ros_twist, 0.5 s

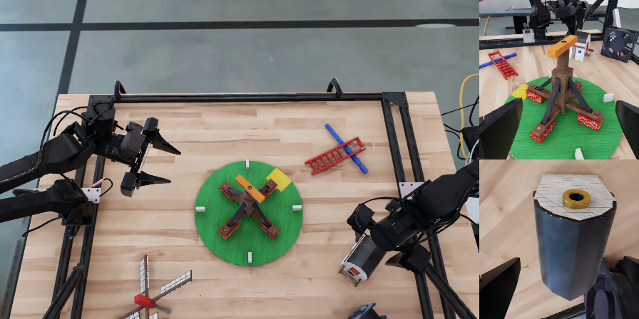R -128 -289 116, -22 20 -95, -65 -76 -1, 78. L 55 189 214, -23 -93 -29, -97 24 1, 70. Camera -297 26 1022, 41 0 -91, -1 -100 -1

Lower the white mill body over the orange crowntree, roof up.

right_twist: {linear: {x: 0.003, y: -0.005, z: -0.010}, angular: {x: -0.05, y: -0.04, z: -0.04}}
right_gripper: {position: 0.079}
left_twist: {linear: {x: 0.000, y: 0.000, z: 0.000}, angular: {x: 0.00, y: 0.00, z: 0.00}}
left_gripper: {position: 0.070}
